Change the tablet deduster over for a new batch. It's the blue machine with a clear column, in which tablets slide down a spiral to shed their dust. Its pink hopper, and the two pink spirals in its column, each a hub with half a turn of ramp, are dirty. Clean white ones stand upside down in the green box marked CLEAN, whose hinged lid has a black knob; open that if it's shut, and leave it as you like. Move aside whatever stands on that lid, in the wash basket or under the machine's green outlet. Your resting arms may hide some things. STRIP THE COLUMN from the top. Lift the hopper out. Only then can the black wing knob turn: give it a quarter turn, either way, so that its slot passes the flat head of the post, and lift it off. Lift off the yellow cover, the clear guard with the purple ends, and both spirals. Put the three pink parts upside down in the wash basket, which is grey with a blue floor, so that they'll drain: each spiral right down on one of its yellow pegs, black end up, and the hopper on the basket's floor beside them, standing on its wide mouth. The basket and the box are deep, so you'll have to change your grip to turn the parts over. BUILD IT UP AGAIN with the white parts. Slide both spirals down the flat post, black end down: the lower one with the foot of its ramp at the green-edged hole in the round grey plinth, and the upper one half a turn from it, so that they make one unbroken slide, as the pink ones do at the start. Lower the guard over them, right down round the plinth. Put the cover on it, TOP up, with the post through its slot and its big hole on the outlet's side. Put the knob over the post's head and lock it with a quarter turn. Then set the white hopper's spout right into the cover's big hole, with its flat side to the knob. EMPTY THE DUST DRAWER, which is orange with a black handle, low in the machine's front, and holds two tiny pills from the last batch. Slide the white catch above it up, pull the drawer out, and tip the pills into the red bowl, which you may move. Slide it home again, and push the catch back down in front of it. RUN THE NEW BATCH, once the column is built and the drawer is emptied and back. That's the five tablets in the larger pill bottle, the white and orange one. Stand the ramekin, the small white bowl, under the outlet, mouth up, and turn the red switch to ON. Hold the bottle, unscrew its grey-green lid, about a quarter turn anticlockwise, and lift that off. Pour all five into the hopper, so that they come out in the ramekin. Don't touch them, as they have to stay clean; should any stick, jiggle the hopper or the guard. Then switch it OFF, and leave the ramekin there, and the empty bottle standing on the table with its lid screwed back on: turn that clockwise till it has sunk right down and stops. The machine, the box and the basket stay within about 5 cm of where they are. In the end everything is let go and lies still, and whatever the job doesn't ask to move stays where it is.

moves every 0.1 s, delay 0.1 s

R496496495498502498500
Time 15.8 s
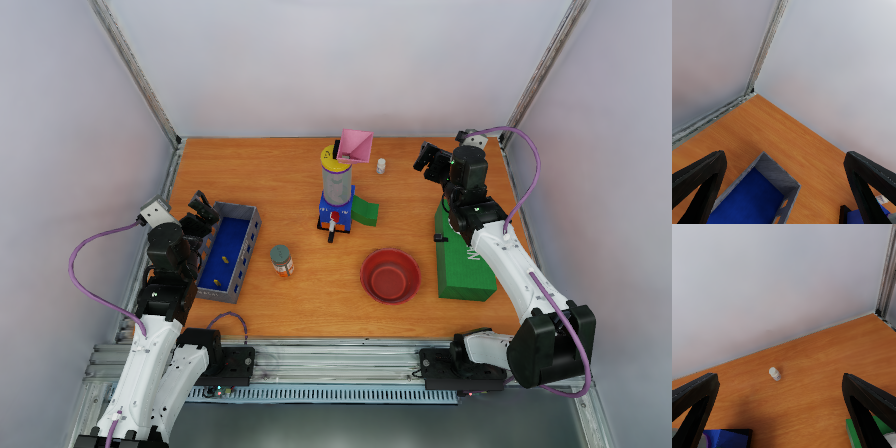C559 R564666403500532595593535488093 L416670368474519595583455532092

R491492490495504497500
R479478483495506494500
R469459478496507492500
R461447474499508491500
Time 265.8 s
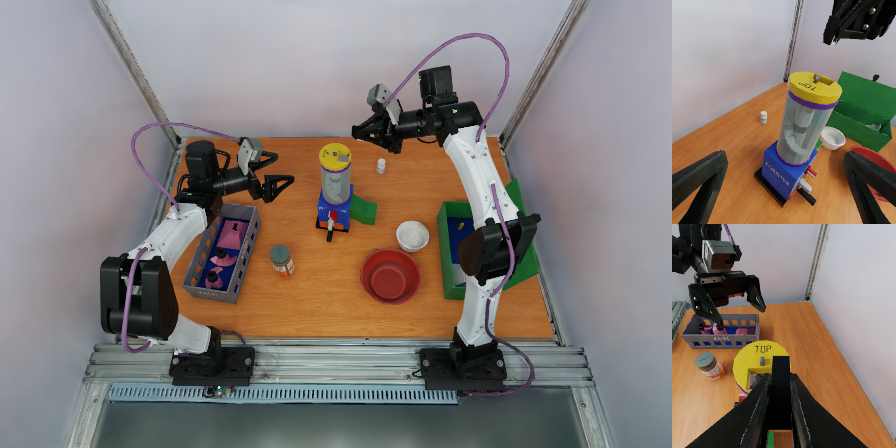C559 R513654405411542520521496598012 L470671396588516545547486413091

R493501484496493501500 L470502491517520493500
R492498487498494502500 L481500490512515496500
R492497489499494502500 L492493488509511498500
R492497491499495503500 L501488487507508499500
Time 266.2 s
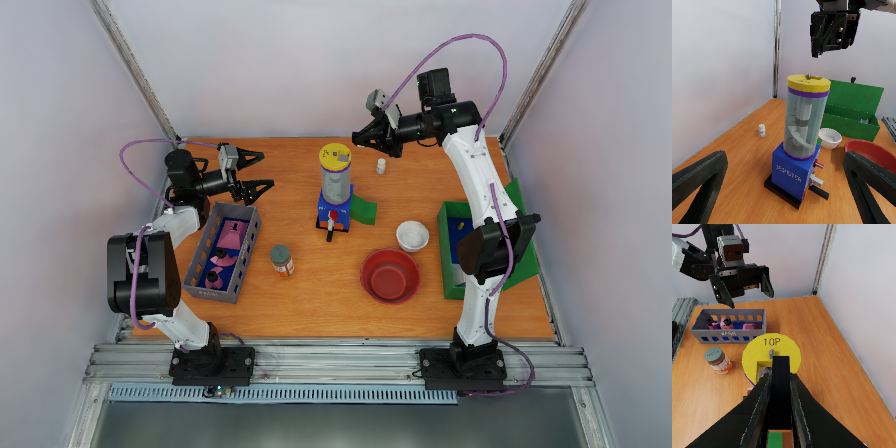C559 R513656402412544517518499598012 L460673396594502534534495406091

R494497494499496502500 L503489490504506500500
R497500498 L502492493501504500500
L502495495
R500503502 L501495497
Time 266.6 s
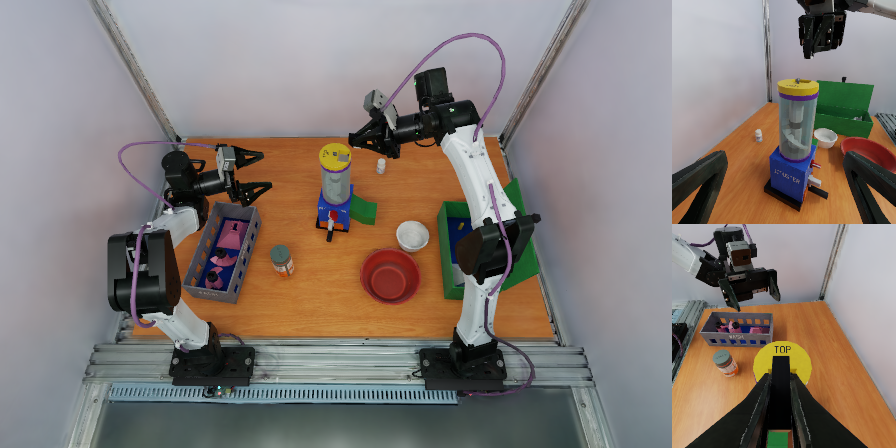C559 R512654400410542513514500599012 L460672394596500530530500404091

R500503502 L501495498
R500502502 L500495499
L500495500
L500495500
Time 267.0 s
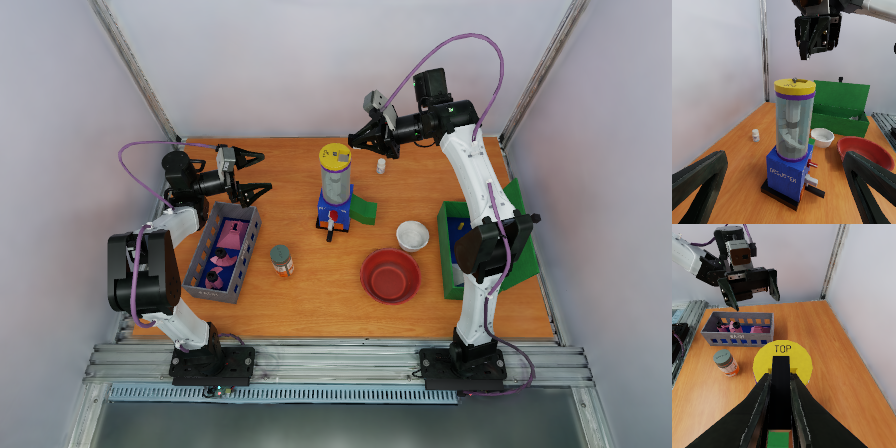C559 R511655400410542512514501599012 L461672394596500528528499404091

L500494500
L500495501
L500496501
L500498501
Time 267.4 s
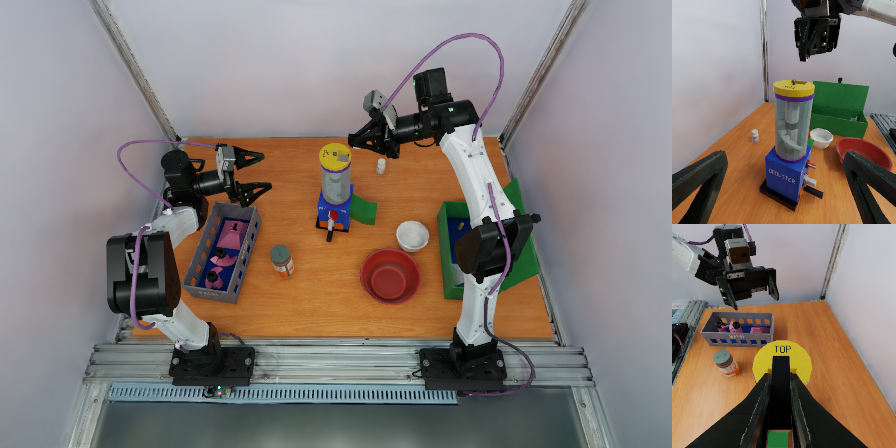C559 R511654400410542512514500599012 L461671393596500528528499404091

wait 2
R492501504501502500500
R483501507501504500500
R473503508501505501500
R467506509501505500500
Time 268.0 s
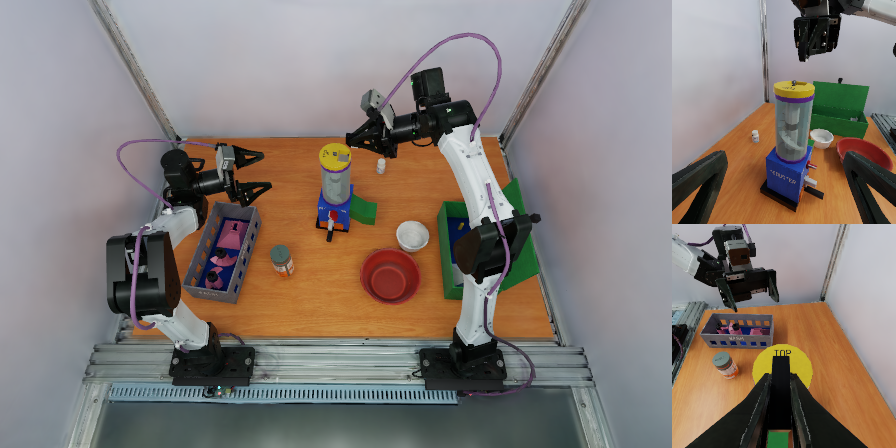C559 R509654400410541512514500599012 L461670393596500528528499404091

R471511509500505500500
R477509510502506500500
R486516511501505500500
R494521509500505499500
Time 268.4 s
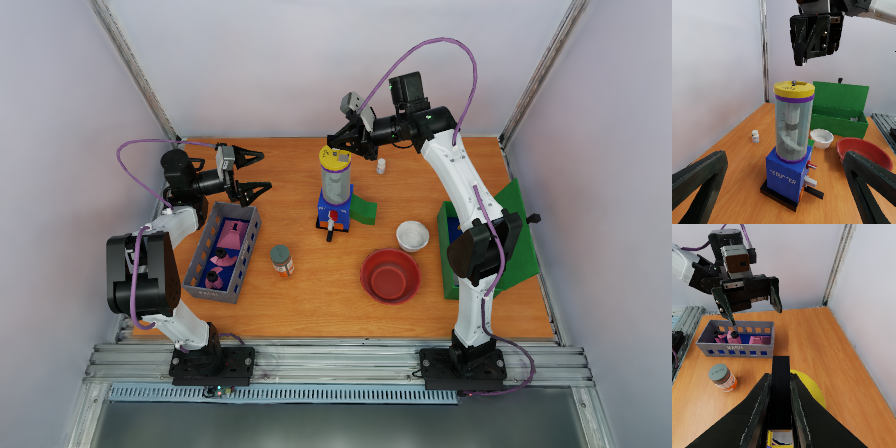C559 R499656400409541513514500599012 L461670393596500528528499404091

R498513507501504500500
R500506506502504500500
R501496504503503500500
R502496502503503500500
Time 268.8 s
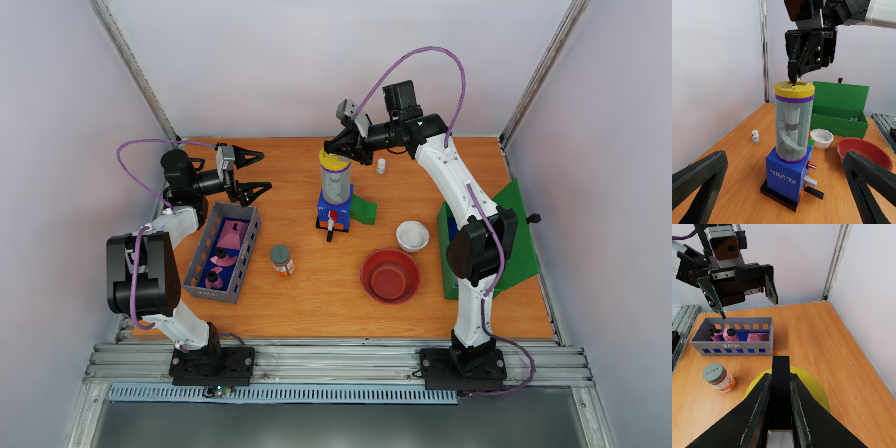C559 R498661402410541513516502599012 L461670393596500528528499404091

R502496501503503500500
R502496501503503500500
R502496500502502500500
R502496500
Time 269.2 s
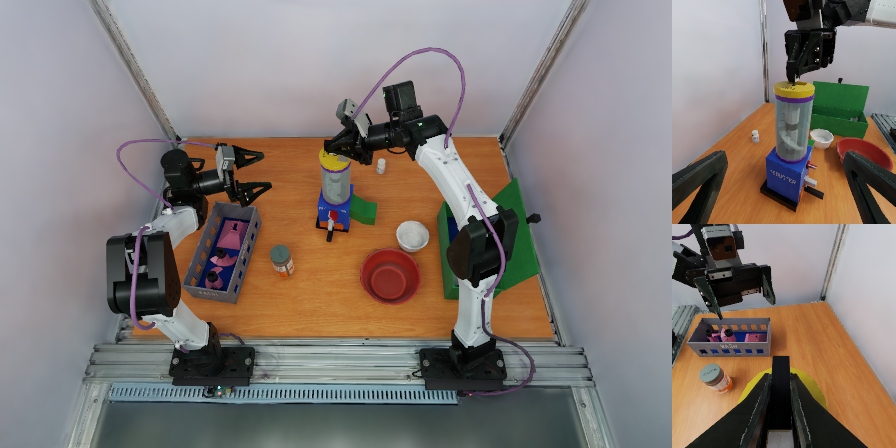C559 R498662402410541515517501599012 L461670393596500528528499404091

R501495499
R501495499
R500495498
R500496498
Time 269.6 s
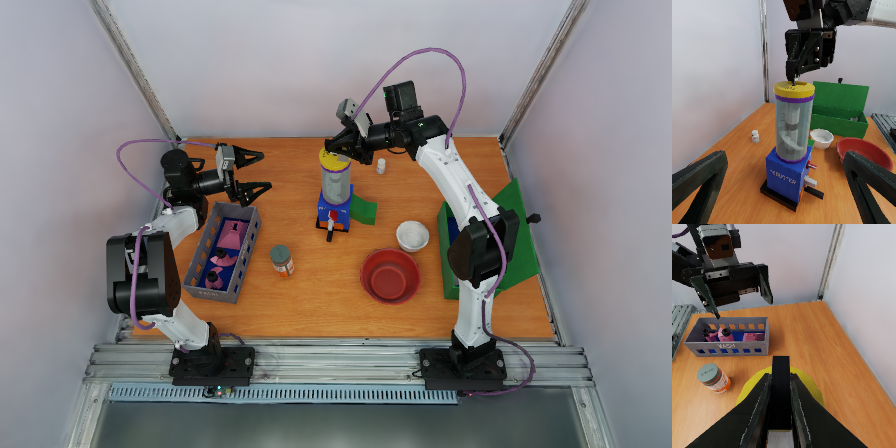C559 R498661403411542516518501598012 L461670393596500528528499404091

hold
hold
hold
hold
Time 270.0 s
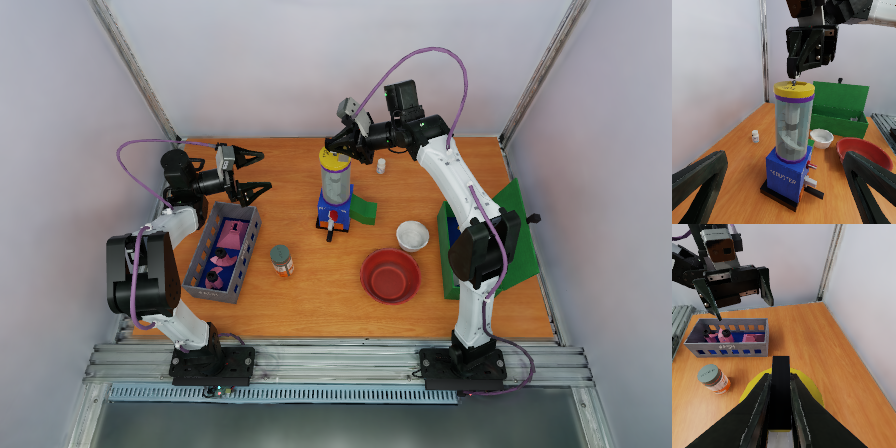C559 R498660402410541517518500598012 L461670393596500528528499404091

R499505501
R499508501501500500500
R500513501
R500516499500500500500
R500509500
R500508500
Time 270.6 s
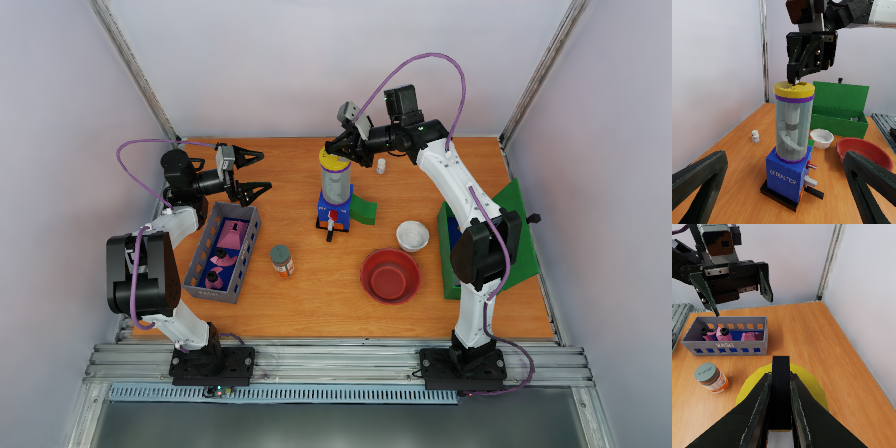C559 R498663402410541517519499598012 L461670393596500528528499404091

R500508500
R500508500
R500508500
R499508500
R500508500
R500508500
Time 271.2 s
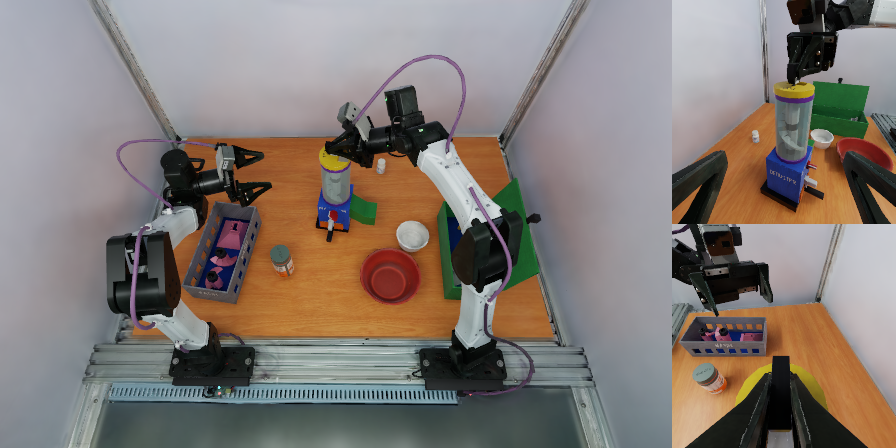C559 R498663402410540518519498598012 L461670393596500528528499404091

R500508500
R500508500497500499500
R500508500497499499500
R500508500497499499500
R500507500
R500507500
R499507500
R499507500
R499506500
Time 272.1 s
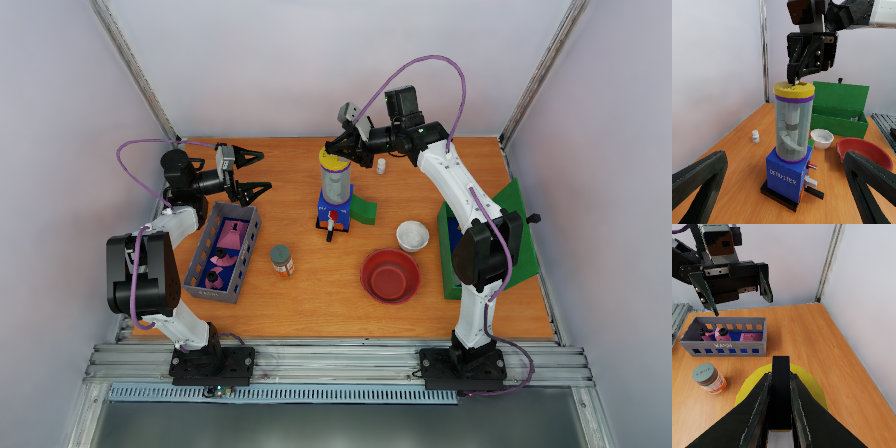C559 R498663402410540518519498598012 L461670393596500528528499404091

R499506500
R500502500
hold
hold
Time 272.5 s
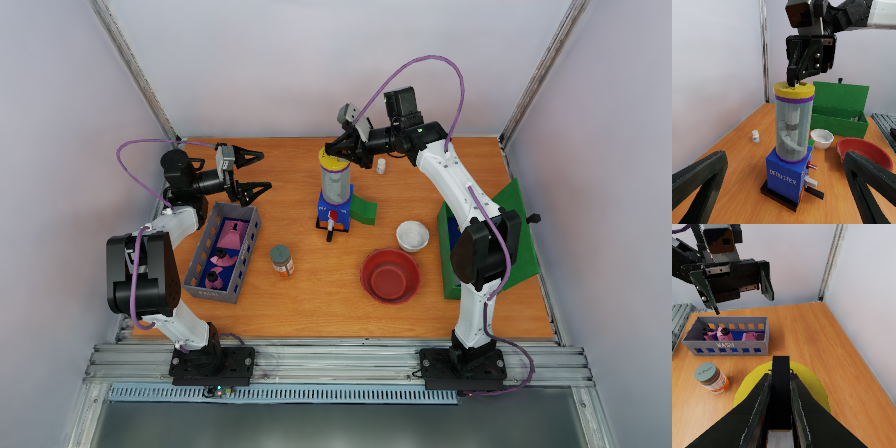C559 R498664402410540516518500598012 L461670393596500528528499404091

hold
R500501500500501499514
R501501500500501499507
hold
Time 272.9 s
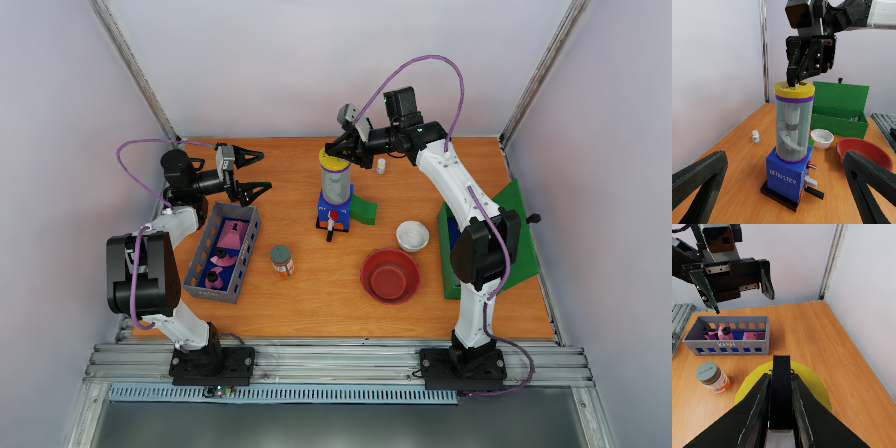C559 R498665402410542515518502598018 L461670393596500528528499404091

R500492502504501501500
R500491502505501501500
R500491502505501501500
R500491502505501501500
R500491501504501501500
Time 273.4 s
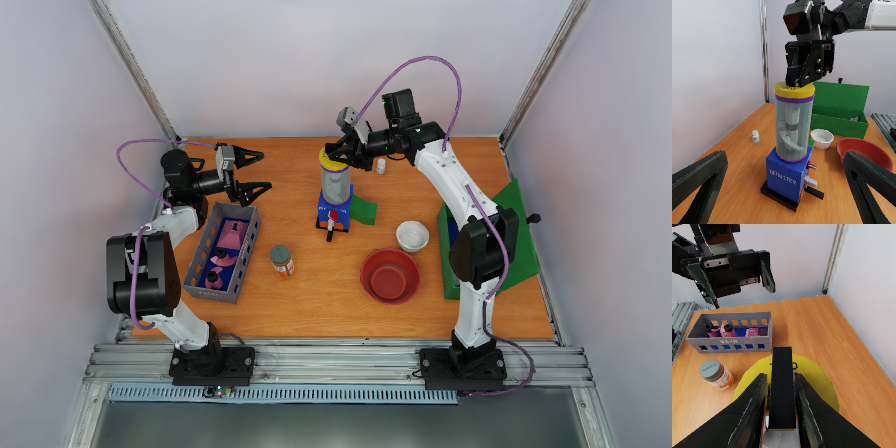C559 R498667402411543514518504598019 L461670393596500528528499404091

R501492500504500501500
R501491500503500501500
R502490501
R502490500
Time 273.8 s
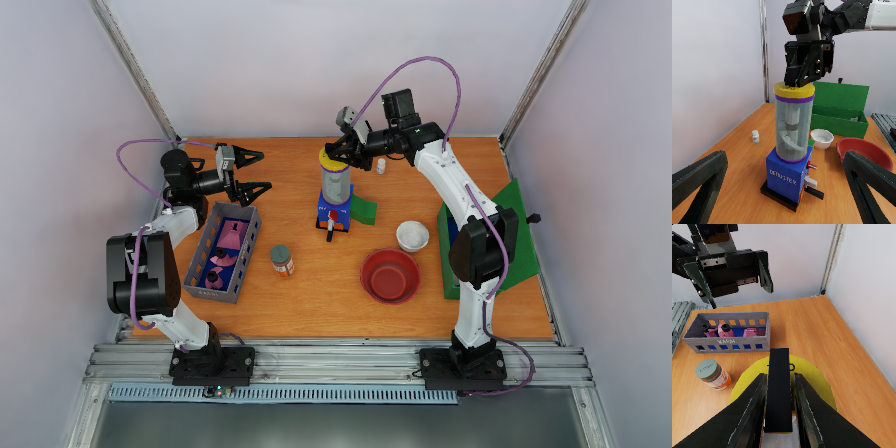C559 R498667402411543515518502598019 L461670393596500528528499404091

R502490500
R502489502503500500500
R502489505503502500500
R502487508504511501500
R503486510503520502500
R504487509502529503500
R505487509501536503500
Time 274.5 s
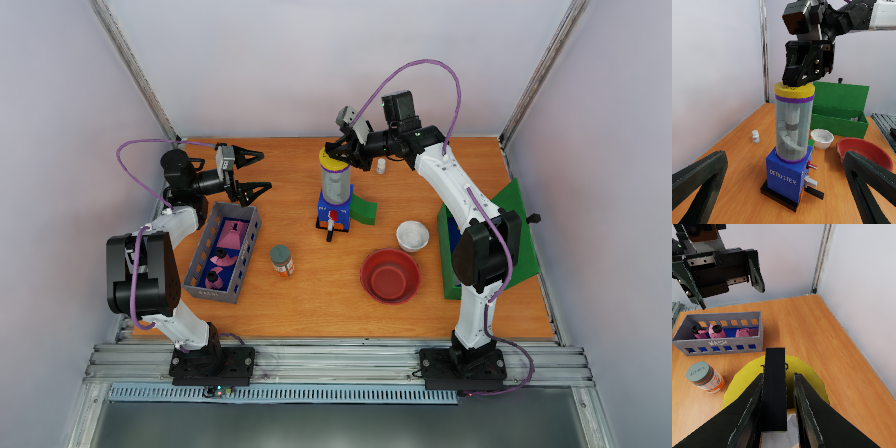C559 R498667403412543521524500597019 L461670393596500528528499404091

R506488511501540503500
R507489513501542504500
R509489515501543504500
R511490514501543505500
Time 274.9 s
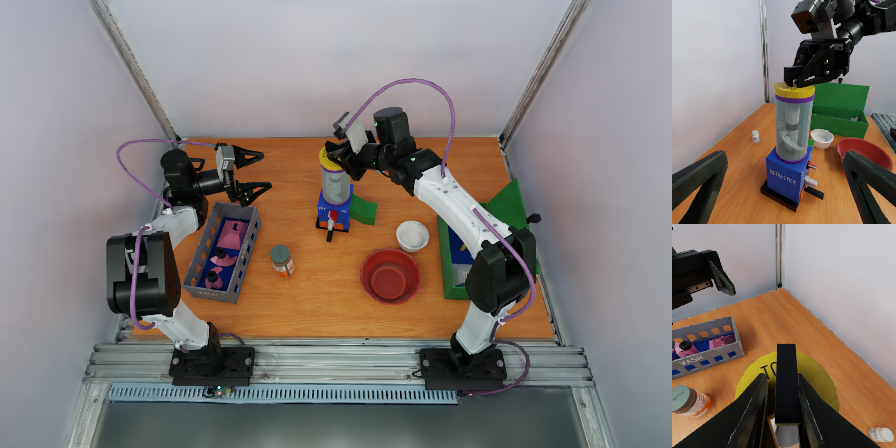C559 R499667402427545551556499583019 L461670393596500528528499404091

R512491513501543504500
R514492512501544504500
R515493510501544504500
R515494508502544504500
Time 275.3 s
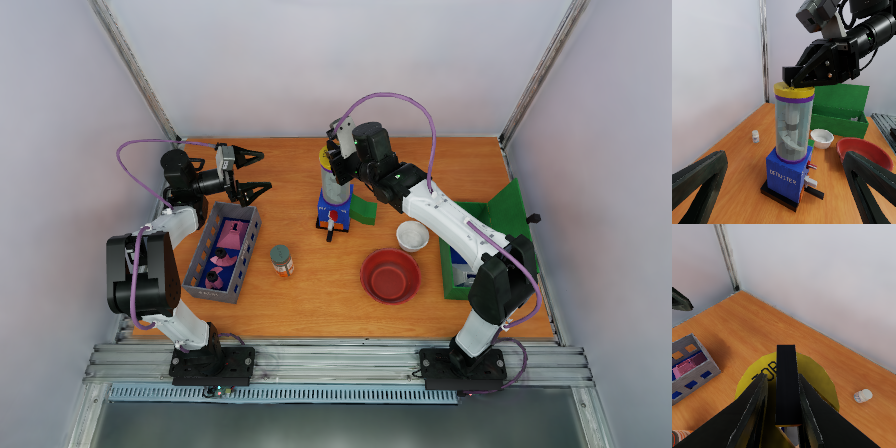C559 R499667403450545574582498557019 L461670393596500528528499404091

R515495507501544504500
R515497508501544503500
R515497508501543503500
R515498506501543502500
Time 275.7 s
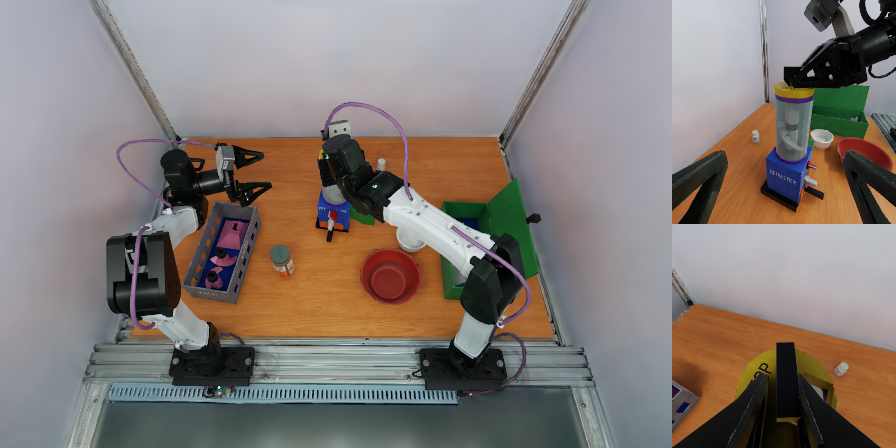C559 R500666403479544587597498524019 L461670393596500528528499404091

R511496505501538503500
R507495505502533503500
R506496504502523503500
R506496502502514502500
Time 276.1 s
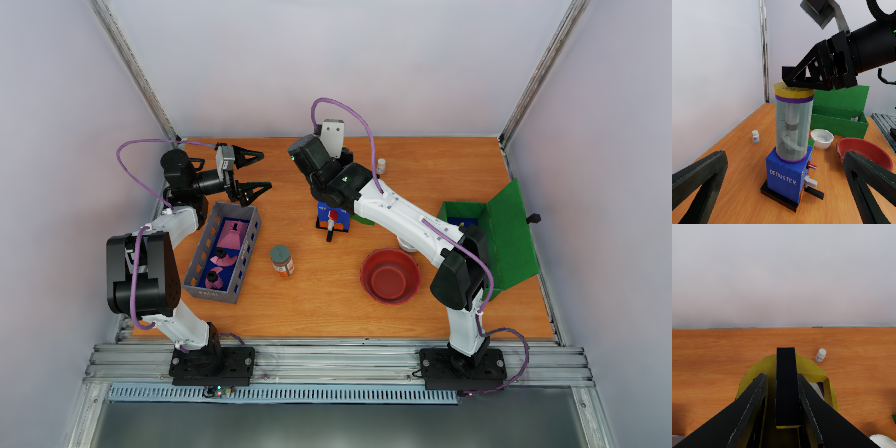C559 R500666404508544590600498492019 L461670393596500528528499404091

R505496501502508503500
R505496501502505502500
R504495502502505501500
R504495502502504500500
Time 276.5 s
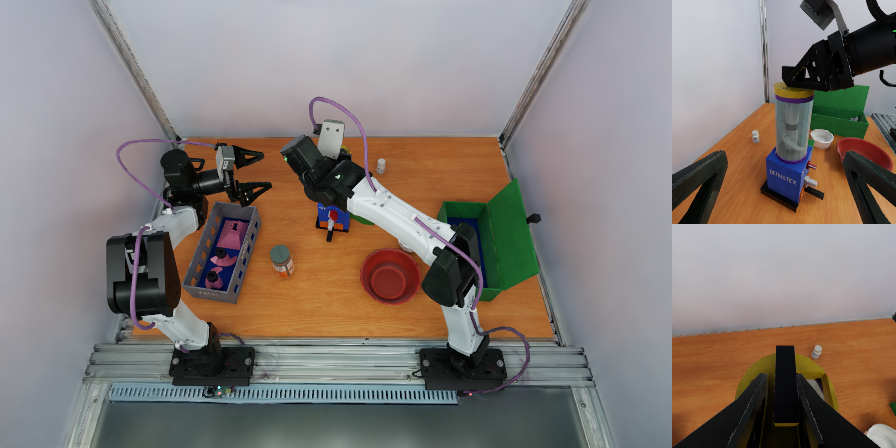C559 R500666404513544589599500486019 L461670393596500528528499404091

R503496502502504500500
R502499501
hold
hold
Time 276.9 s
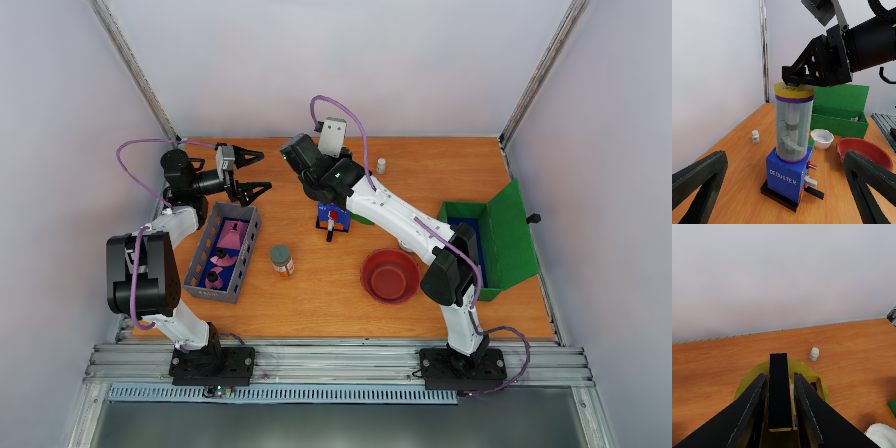C559 R501665404516542589598500483019 L461670393596500528528499404091

hold
hold
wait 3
R499499500500499500494
R500499500500499500494
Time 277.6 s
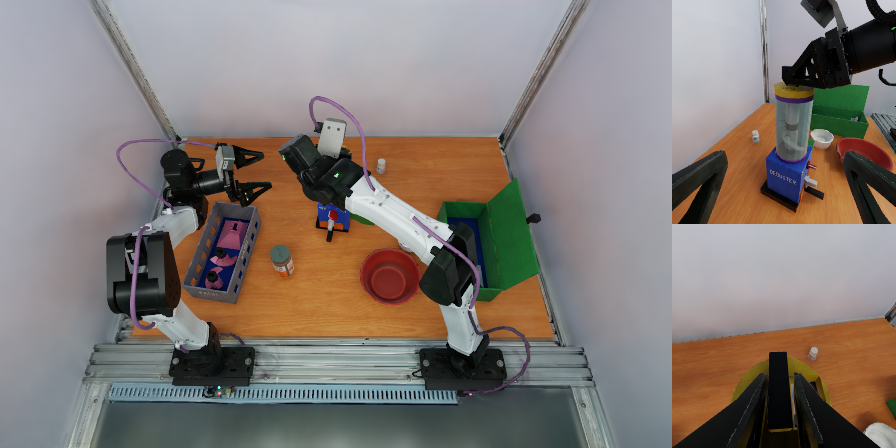C559 R501665404516542589598500482018 L461670393596500528528499404091

R500499500500499500494
R500500500
hold
hold
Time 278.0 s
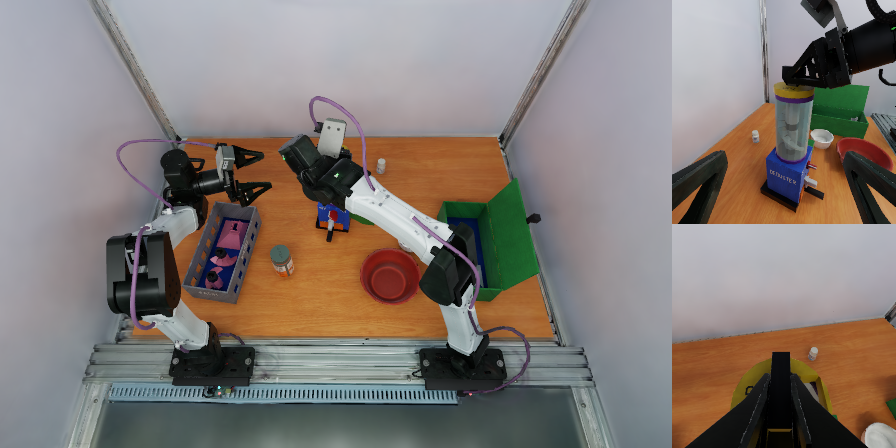C559 R501665404516542589598500482012 L461670393596500528528499404091

hold
hold
hold
hold
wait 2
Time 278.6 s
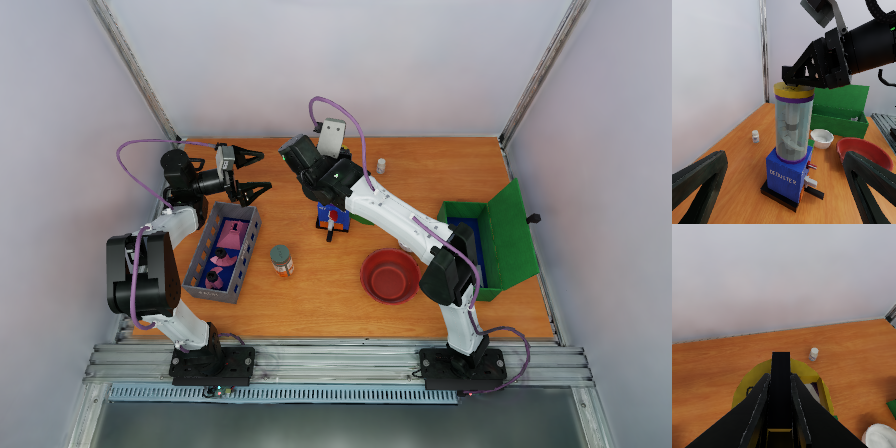C559 R501665405516541590598500482012 L461670393596500528528499404091

R500500500500500501506
R500500500500500501506
R500499500500500500505
hold
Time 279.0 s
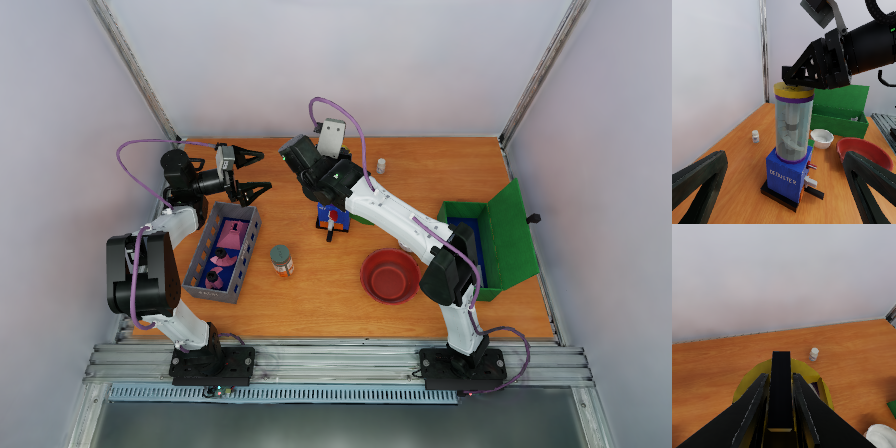C559 R501665405516541590598500482017 L461670393596500528528499404091

hold
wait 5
R500499500499500500522
R500499500500500500523
R500499499500500500515
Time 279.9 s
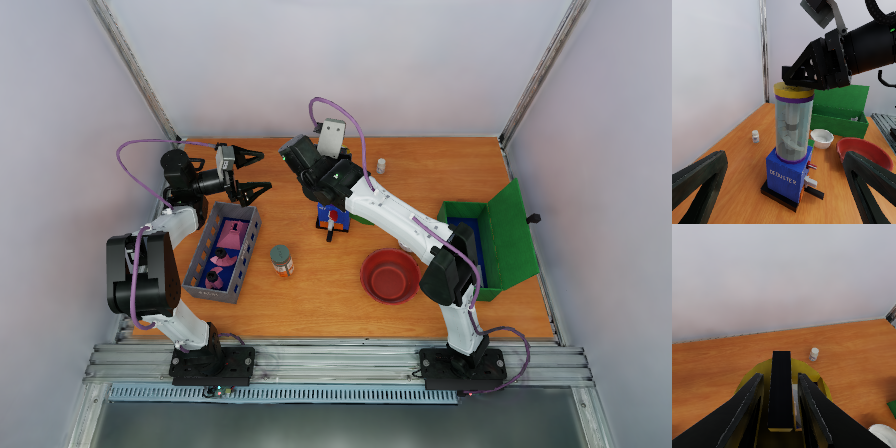C559 R501665405516542590598500482032 L461670393596500528528499404091

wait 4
R501500499
R502500499499500500500
R502492493499501499500
R502485488
